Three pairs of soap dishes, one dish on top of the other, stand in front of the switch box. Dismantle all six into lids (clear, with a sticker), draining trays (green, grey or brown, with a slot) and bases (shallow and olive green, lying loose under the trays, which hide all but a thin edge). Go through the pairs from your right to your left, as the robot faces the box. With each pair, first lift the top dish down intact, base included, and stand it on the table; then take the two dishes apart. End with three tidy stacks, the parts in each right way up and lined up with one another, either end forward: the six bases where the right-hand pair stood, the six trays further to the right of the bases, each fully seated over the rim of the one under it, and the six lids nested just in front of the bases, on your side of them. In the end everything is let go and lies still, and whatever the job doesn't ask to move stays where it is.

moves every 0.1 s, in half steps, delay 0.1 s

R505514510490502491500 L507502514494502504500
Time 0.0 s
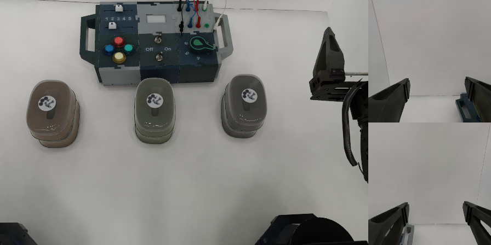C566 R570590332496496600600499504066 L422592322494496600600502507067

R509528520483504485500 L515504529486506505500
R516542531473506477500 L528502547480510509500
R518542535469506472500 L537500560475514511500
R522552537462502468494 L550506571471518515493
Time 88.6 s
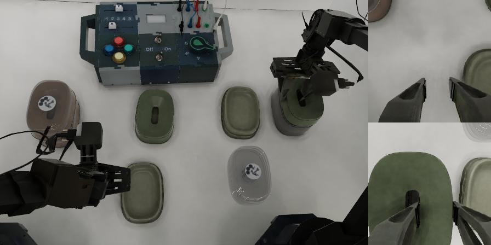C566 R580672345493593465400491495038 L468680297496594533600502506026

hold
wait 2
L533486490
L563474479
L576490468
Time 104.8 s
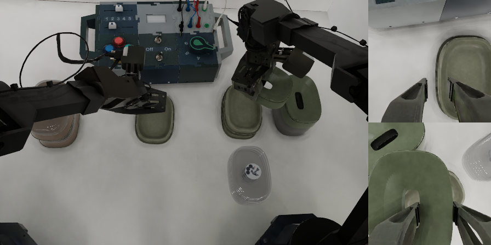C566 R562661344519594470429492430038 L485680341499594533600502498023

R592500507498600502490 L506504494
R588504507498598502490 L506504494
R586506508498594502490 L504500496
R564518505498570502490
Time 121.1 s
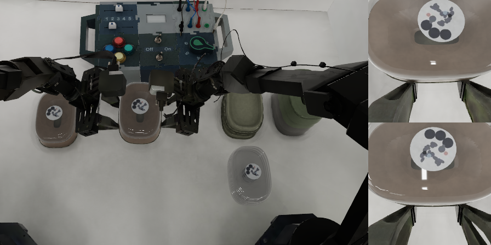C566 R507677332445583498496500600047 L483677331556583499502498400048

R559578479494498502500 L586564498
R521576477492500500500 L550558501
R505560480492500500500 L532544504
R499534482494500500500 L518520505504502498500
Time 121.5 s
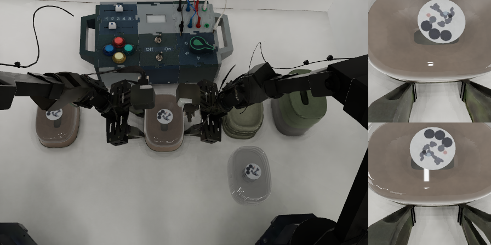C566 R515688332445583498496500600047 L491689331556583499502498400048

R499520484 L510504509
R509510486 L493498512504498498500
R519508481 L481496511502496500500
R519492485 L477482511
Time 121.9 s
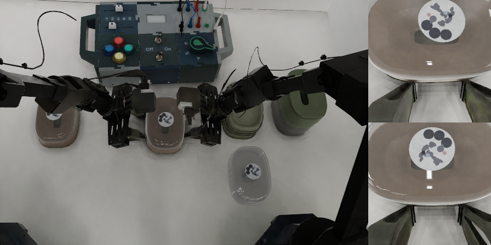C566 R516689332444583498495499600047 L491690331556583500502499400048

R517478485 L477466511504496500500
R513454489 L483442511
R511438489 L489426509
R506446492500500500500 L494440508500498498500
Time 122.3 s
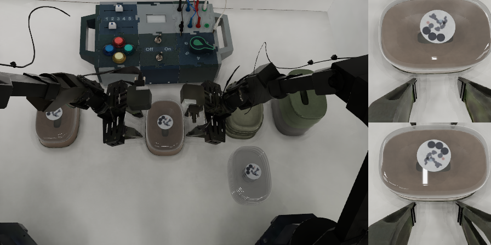C566 R517683332444583497495501600047 L488684331556583501502499400048

R504462494 L494460506
R504482492 L494478506
R505494488 L496484508
R505498488 L496486508
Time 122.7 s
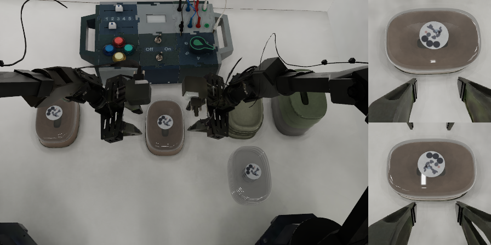C566 R517678332444583498495499600047 L488680330556583499502498400048

R505500488 L495488510
R505500488 L493488512
R505500488 L495488510
R504500492 L496490508
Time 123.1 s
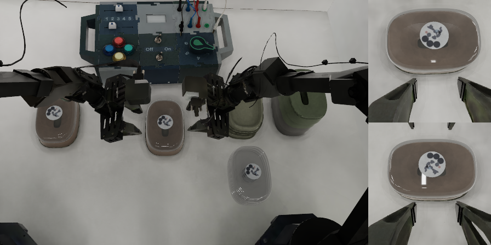C566 R518678332444583497495500600047 L488680331556583500502499400048

R502500494 L498494504
L498496504
hold
hold
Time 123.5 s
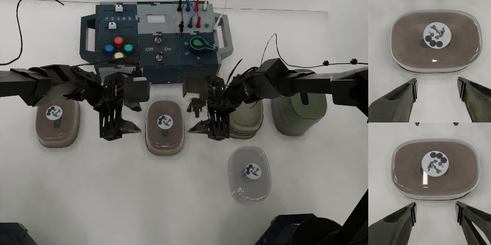C566 R518678331444583497495500600047 L488679331556583501503499400048

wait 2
R496518500 L510518499
R492536502 L518538497
R494534500 L516536495
R496524498 L512526493
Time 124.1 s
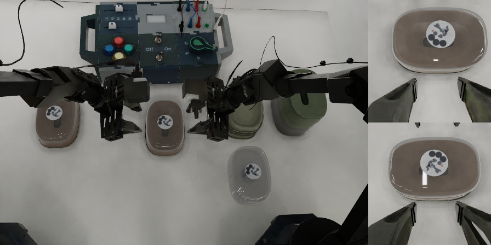C566 R518681331444583498497500600047 L488682332556583502505499400048

R496514498 L508514494
R496510498 L506512494
R496508498 L508510494
R496508498 L508508496
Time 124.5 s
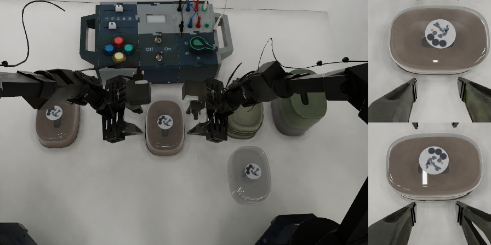C566 R518682331444583498497501600047 L489683331556583502505499400048

R488506499 L514508497
R480504501 L520504501
R474498501 L524498497
R474496497500496502500 L528494495500502498500
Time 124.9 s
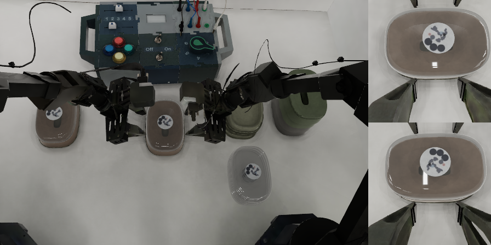C566 R516683331445583497496501600047 L492683331556583501503499400048

R480496497 L520494493
R480494497 L520492493
R482484497502496502500 L520484495500504498500
R482478497504496502500 L520474497502506498500
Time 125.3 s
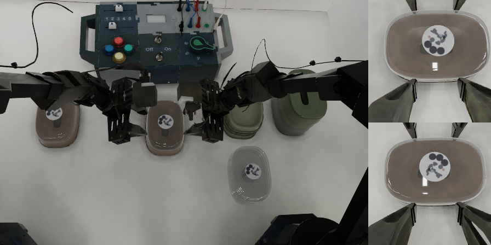C566 R515683331445583497496501600047 L492683331556583501504499400048

R482456493502496504500 L527452489502508496500
R487436487 L533430486504508496500
R528428465 L568420463502506496500
R567432441500496502500 L603418439502506496500
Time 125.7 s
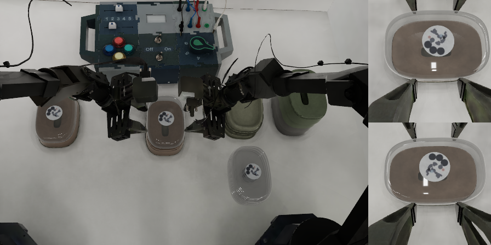C566 R517675331444583498496499600047 L494676331556583502504499400048

R602452421 L643432415502508496500
R617468410496496502500 L659442408504506494500
R625482404494496504500 L665462404504506494500
R625490404494498504500 L665476402504506496500
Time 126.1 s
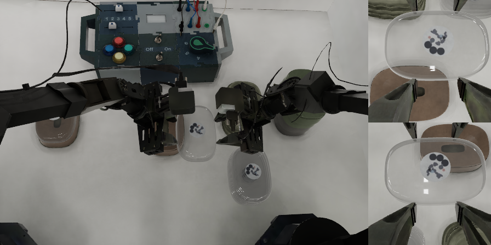C566 R539669318444583497495500600047 L516669317555583501505498400048

R621498404494498504500 L663482404504506496500
R617504402494498506500 L663488404504506494500
R586526420494498506500 L630504425504506494500
R557544437494498506500 L597524445504504494500
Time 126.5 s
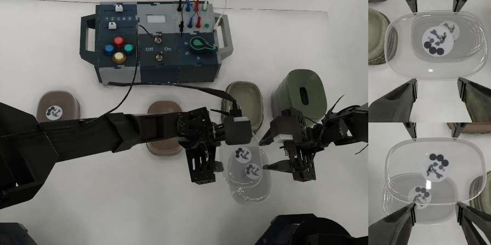C566 R562670304444583497495500600047 L539670304555583502505499400048

R520550459492498504500 L556534467502504496500
R499548474492500504500 L533534482
R491532484494500504500 L516520493502504498500
R493516486 L510506497
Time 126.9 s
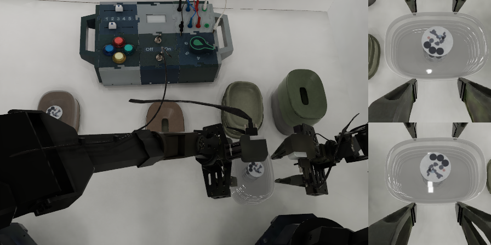C566 R567678301444583497495501600047 L543678301555583501504499400048

R503506488498500502500 L498492502502500498500
R512504493 L486488507
R518486495498500500500 L482474507
R518468497500502500500 L482456509
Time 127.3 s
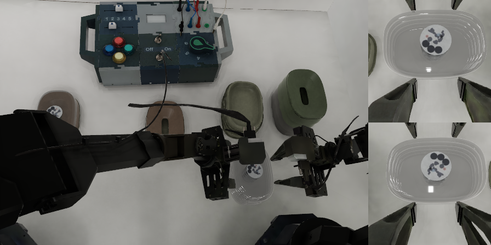C566 R568677301444583496494501600047 L542677300555584500503499400048

R512466501 L487462509502498500500
R506474500 L492474506
R504486498 L496484506
R502494498 L498484506
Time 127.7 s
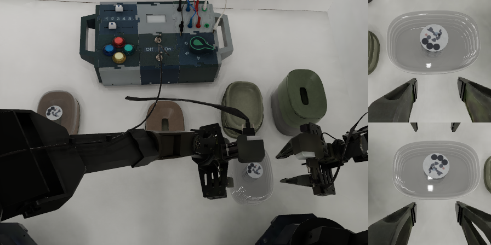C566 R569673301444583497494500600047 L541675300554584501503499400048

R502498498 L498486506
R504498500 L498486506
R504498500 L498486506
L498488506
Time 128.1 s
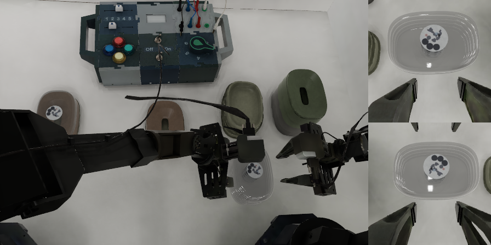C566 R569673301444583497494500600047 L541674300555584501503499400048

L498494506
L498498504
hold
hold
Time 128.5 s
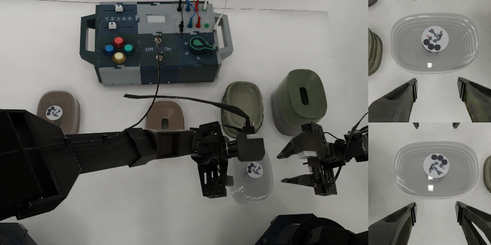C566 R569672301444583497495501600047 L540673301555584501503499400048

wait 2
R476492507 L476486509
R449486513 L451472515
R403486525 L406478529
R368490531 L372492535500502502500
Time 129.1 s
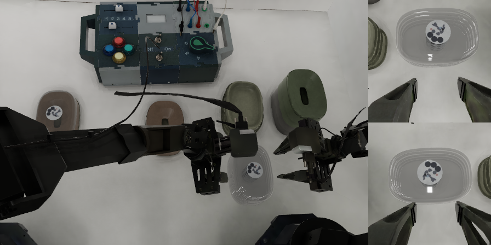C566 R563670305444583499498500600047 L533670303555583502503500400048

R346494532 L352502538
R342498534 L346508536496500500500
R342498542500500500500 L346510534
R341500546 L346510532496502500500
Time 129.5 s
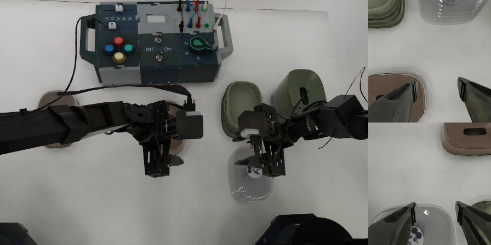C566 R536670311445583498497501600047 L506669312555583502502501400048

R340498544 L346510532
R340498542 L348508532
R342496542502500500500 L346510530494504502500
R340496542 L346510530494504502500
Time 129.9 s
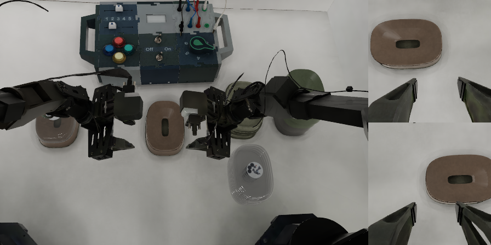C566 R509669320445583498499502600047 L479669320556583502502501400048

R338496542 L346510528496504500500
R338496542504498500500 L348510530496504500500
R338494542 L350512534494506500500
R338490540 L348514534494506500500
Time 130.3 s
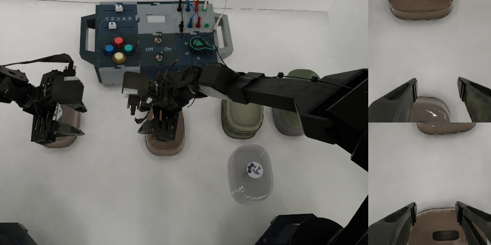C566 R482669328445584499501503600047 L451669326556583501501501400048

R342492538 L352516532496506498500
R344492536506496502500 L358518533496504498500
R383512522506498502500 L391522524496504498500
R417532508506496502500 L423526518496504498500
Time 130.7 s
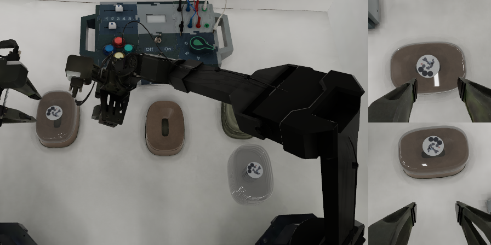C566 R457672335446584499501502600047 L425670333556583501501500400048

R454522500 L464522508496504498500
R472504501 L490518501496504498500
R480488499 L500512498
R482486499 L502510498
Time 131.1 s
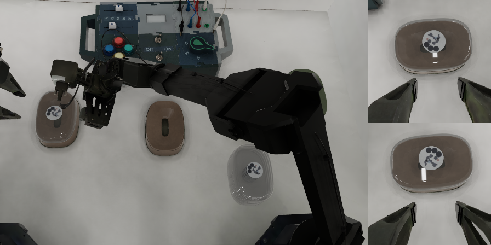C566 R455676335446584499501502600047 L421671334555583500500500400048

R484486497 L502510498
R484486497 L502510498
R484486495 L502508498
R490488497 L500504498
